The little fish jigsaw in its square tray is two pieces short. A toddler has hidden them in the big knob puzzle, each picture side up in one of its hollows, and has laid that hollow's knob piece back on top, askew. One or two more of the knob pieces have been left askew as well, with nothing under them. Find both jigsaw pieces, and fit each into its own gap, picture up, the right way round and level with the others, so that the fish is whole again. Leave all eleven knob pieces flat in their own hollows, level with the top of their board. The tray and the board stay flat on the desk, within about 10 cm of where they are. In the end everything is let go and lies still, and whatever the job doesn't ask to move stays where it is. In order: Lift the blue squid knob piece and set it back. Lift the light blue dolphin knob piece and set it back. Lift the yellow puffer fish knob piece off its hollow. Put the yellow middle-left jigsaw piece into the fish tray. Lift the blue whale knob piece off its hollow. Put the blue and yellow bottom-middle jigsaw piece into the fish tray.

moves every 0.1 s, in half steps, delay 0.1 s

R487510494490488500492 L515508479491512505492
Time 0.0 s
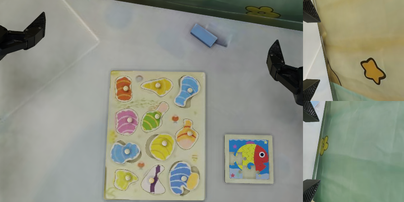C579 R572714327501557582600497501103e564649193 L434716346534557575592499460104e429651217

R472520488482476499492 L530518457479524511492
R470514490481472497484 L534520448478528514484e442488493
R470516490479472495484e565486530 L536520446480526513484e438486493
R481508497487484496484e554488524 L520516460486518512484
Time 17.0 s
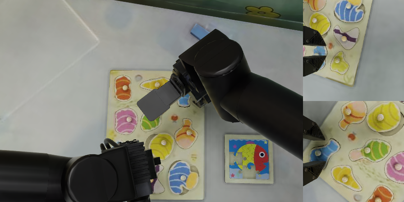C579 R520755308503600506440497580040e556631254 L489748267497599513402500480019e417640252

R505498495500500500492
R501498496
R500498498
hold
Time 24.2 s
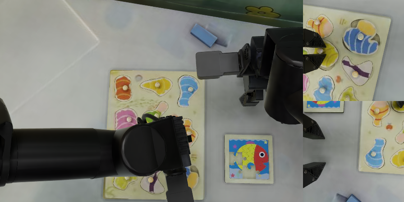C579 R549745308500600500496500600047e581631246 L505754278498599513402500480012e437641256

L502500498500500500495
L502500498500500500495
L502494500498514500508
L504486501498526500500
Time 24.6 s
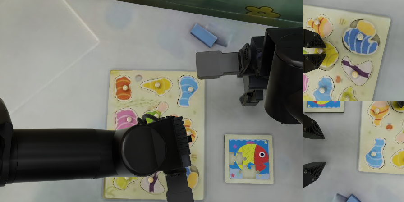C579 R549745308500600500496500600047e581631246 L505754277498599513402500482011e437641257

L502484512498532500500
L502486516496536501500
L503486520496538501500
L503486522498538500500
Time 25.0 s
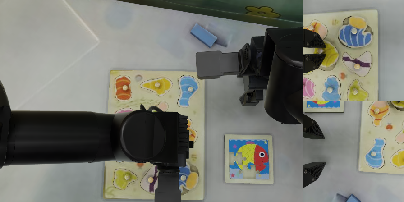C579 R549745308500600500496500600047e581631246 L506752277501600509400500507011e437638262

L507484519496538501500
L507486519496538503500
L510486523498538502500
L509486519498538502500
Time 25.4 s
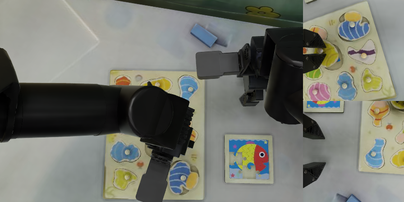C579 R549745308500600500496500600047e581631246 L508749278502600504406501534011e441632269

L507484519498538502500
L507484519498538502500
L507486519499538504500e544482511
L509486519499538504500e548482507
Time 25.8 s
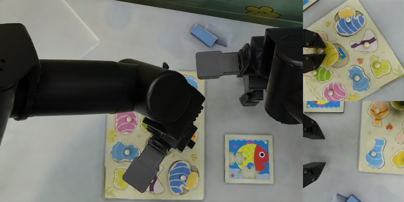C579 R549745308500600500496500600047e581631246 L508747281501600501422500562011e449627273

L512490510498520502500
L506494511
L499500504
hold
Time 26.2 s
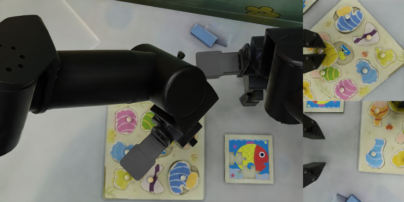C579 R549745308500600500496500600047e580631246 L510746282500600500427500569011e453626274

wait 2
R482500489500518500492 L475500506
R466502477500534500492 L449500512
R451504471500530502491 L426504520
R456504474498526502494 L424504520
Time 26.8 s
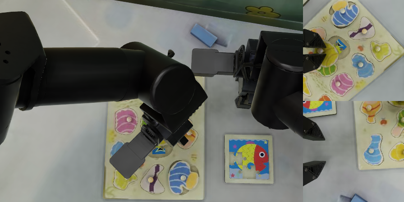C579 R545746305501600501514499599039e578633244 L502746283500600500428500569011e446625276

R462502478498526502500 L426504518
R462502479500526502500 L426502518
R462502478500524502500 L424502518500500500500
R462502476500524502500 L422504520
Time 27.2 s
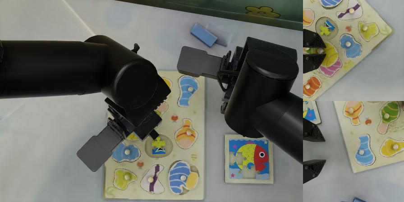C579 R540746301501600500530499595036e573637242 L490746285500600500428500570011e436624277

R458502476500528502500 L422502520e441494495
R455504473498532502500 L424502518e440494493
R462502478498524502500 L442502507
R460502476498526502500 L452502505
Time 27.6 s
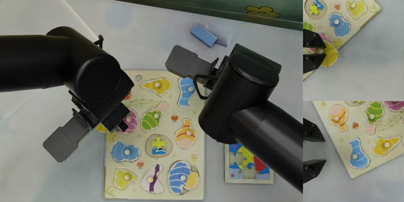C579 R533747297501600501549499587036e566641238 L475747289500600500428500570011e425622277

R455504471500534502500 L457502509498500498500
R444504464498540502500 L469500509
R445506460496540503500 L484500504
R446504464499540504500
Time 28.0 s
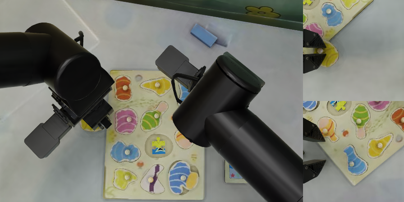C579 R525747292501600501569498573036e557644233 L469747290501600499428501570011e421620277

R449506461498540502500
R448506462496540503500
R457498472500540500500
R455498473500544500500
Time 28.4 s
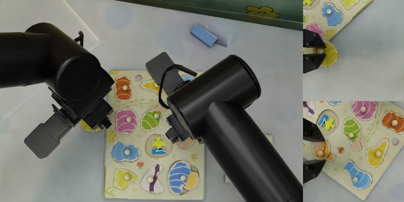C579 R514748284500600501587500550036e551646230 L469747290501600499428501570011e421620277

R454502467500546500500
R474504476498530500500
R480506477496520501500
R473502484500524500500e500504490
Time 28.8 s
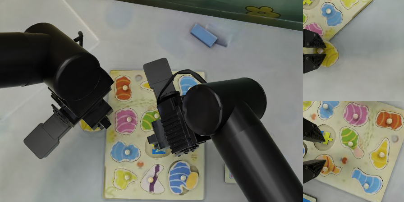C579 R508748280500600500595500530036e551646228 L469747290501600499428501570011e421620277

R476506477500522500500
R489508481498512498500
R486510488498512500500
R487510496500512500500
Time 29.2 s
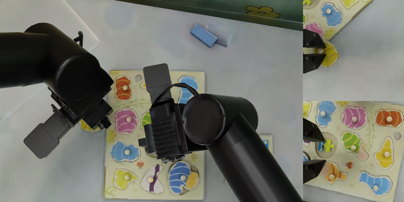C579 R504749277500600500599500516036e551647226 L469747290501600499428501570011e421620277

R491512493500510500500
R491512491500510500500
R489512492500512500500e509500503
R489512492500512500500e509498505
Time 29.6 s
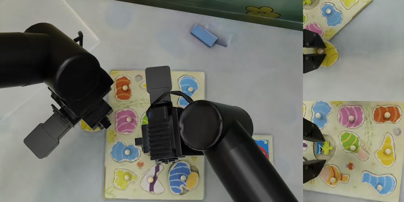C579 R502752276500600500600500507036e551647225 L469747290501600499428501570011e421620277

R504510497
R502504500
hold
hold
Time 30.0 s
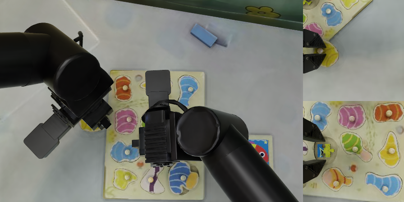C579 R502753275500600500600500504036e551647225 L469747290501600499428501570011e421620277

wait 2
R498506502
R498512502
R496510503
R496510503e507494517
R496512503e509494521
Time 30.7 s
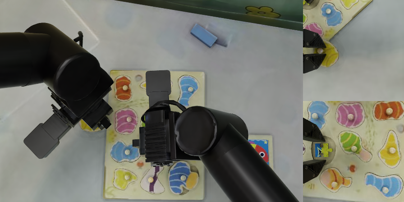C579 R501755275500600500600500503036e551647227 L469747290501600499428501570011e421620277

R509512503
R506506501
R502504500
hold
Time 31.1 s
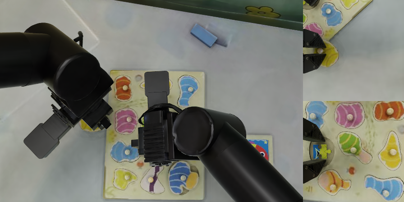C579 R501757275500600500600500504036e552646230 L469747290501600499428501570011e421620277

R500502500e512496512
R500502500e513494516
R509504503
R500500500500500500500
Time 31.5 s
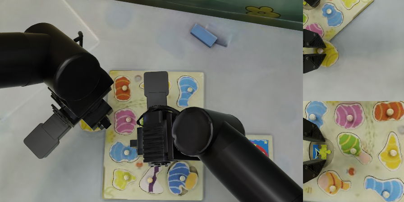C579 R500757275499600500600501503036e553645231 L469747290501600499428501570011e421620277

hold
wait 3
R502500500500500500495
R502500500500498500495
R500500500500498500495
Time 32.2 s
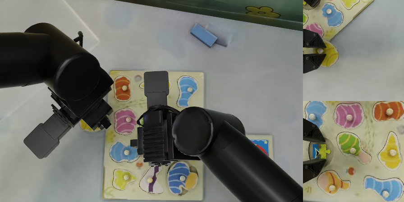C579 R500757275499600500600501503033e553645231 L469747290501600499428501570011e421620277

R498500500500500500495
R498502500500500500495
R500502500500500500495
R498502498500500500495
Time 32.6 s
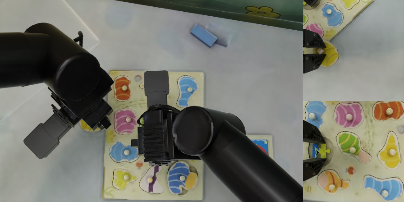C579 R501757275500600500600500504030e553645231 L469747290501600499428501570011e421620277

R498502498500500500495
R498502498500500500508
hold
hold
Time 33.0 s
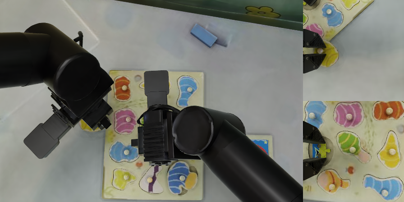C579 R501757276500600500600500504028e553645231 L469747290501600499428501570011e421620277

R498494498500506500500
R498488498500512500500
R496480499500524502500
R498476498500536502500
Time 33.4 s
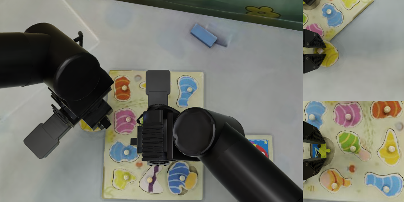C579 R501754276500600501600500494028e554646228 L469747290501600499428501570011e421620277

R497478494500540502500
R497480494500540502500e512508472
R497490494498522502500e513502490
hold
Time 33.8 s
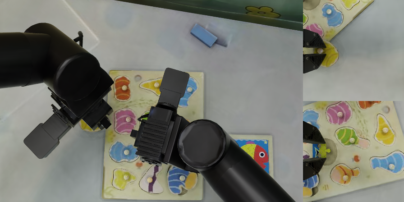C579 R500751275499600500595501470028e555648222 L469747290501600499428501570011e421620277

hold
hold
R520498499500516500500
R540498496500534500500
R555500487500540498500
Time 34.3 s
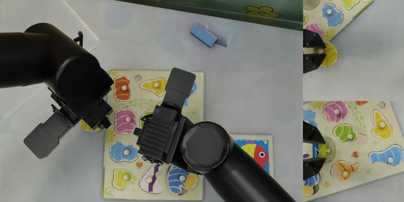C579 R503750276500600501592501462028e557648220 L469747290501600499428501570011e421620277

R554500484500540500500
R552500484500540502500e535502462 L523498490
R554500486498540500500e534500468 L546498481
R551500490500532498500 L569498473
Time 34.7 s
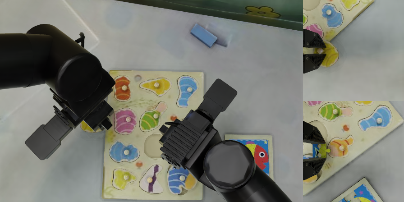C579 R514750274500600501577501436028e562649211 L470747289500600499428501569011e422621276

R539498490500530500500 L572498471
R535500489498526500500 L567498473
R535500491498526500500 L568498471
R537500492500528500500e520496483 L570498471
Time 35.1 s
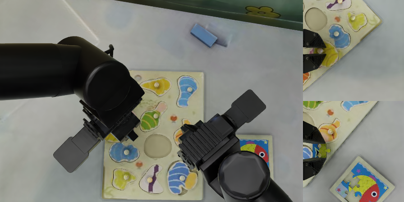C579 R523750273500600500562500422028e565649206 L483747284500600499428501569011e429624276

R535500491500526500500e522496484 L570496471
R541498492500528500500 L570498471
R543498491500534500500 L572502471
R535500493500524500500 L553502476
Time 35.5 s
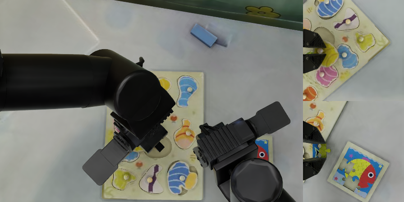C579 R532749271501600501541500409028e568649202 L498747277500600499428501569011e438627274

R533500491500526500500 L530514487
R543498493500534500500 L517526495e527518480
R529500491500522502500e515496492 L513518494e520516483
R523502494500520502500e516496496 L508506489
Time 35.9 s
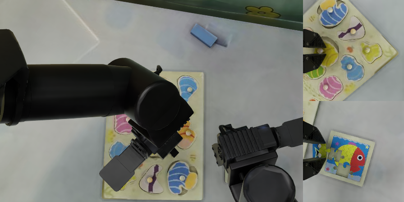C579 R539749270501600500525500403028e568649198 L502750276501600500428501570011e444630272

R530502497500522498500 L503500495
R528502498500522500500
R516504496500516502500
R510510496500512500500
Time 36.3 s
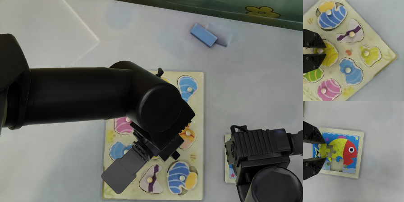C579 R545750269501600500511500401028e570648197 L502750275501600499428501569011e444631271

R502512498500510500500
R502514498500510500500e502500510
R502514498500510500500e506500511
R506514501500508500500
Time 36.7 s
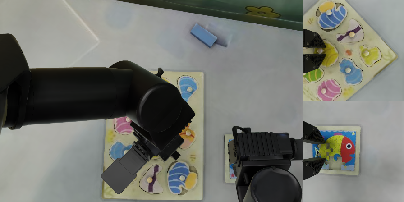C579 R545752269500600500502500400028e569648197 L502750275501600499428501569011e444630271

R504512501500508500500
R502506500
hold
hold
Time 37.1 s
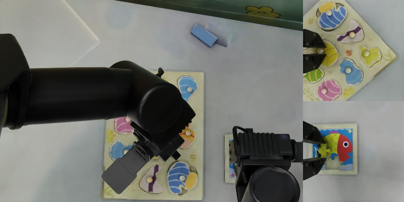C579 R546754269501600500498500400028e568649199 L502750275501600499428501570011e445631271

hold
R494502503 L504508501
R493504505 L506516501500498502500
R493506505 L506516499
R495508505 L506514499
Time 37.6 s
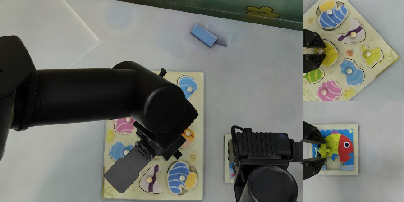C579 R546755269501600500498500400028e568649199 L503752276500600499428501569011e447631270

R496506503 L504512501
Re514498512 L502512502
Re518496511 L502508502
R503498504 L503504504e501506494
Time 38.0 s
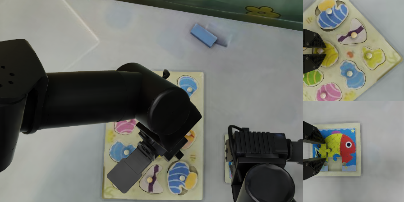C579 R545756269500600500498500400028e568649201 L504754276500600499428501569011e450632269

L505502507e503506493
L509502505
L507502503
L504504501
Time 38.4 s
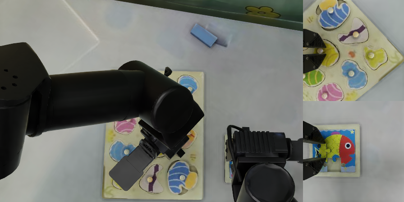C579 R545756270501600500498500400028e569649201 L505755277500600499428500569011e451632268

L500506500
Re513496508 L500506498
Re516496510 L498506498
R503498504 L498506498
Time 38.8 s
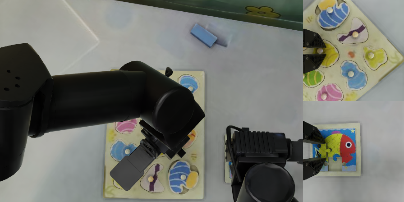C579 R545756269500600500498500400028e570648202 L505755277500600499428501569011e452632268

L498506498502500500537
L498504498502500500537
L498502498500500500528
L496502503500498500511
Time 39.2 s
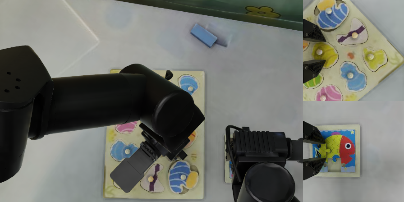C579 R545756270501600500498500400028e571648203 L505756276500600499428500569041e452633267

L496502503
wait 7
R502500498
hold
hold
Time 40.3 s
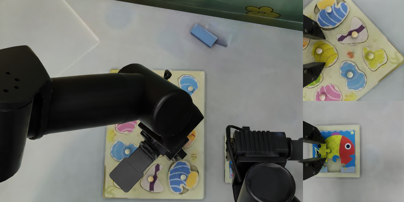C579 R545756270501600500498500400028e571648203 L505756277500600500427500569047e451633267

hold
hold
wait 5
R500500500500500500514
R500500500500500500508
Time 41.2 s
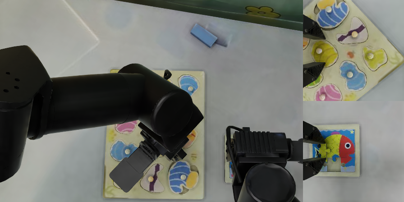C579 R545756269501600500498500400029e571648202 L505756277500600500427500569047e451633267

R500500500500500500505
hold
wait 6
R504482499500494500500 L507476493502508498492
R508462501500488500500 L512454486505516495492
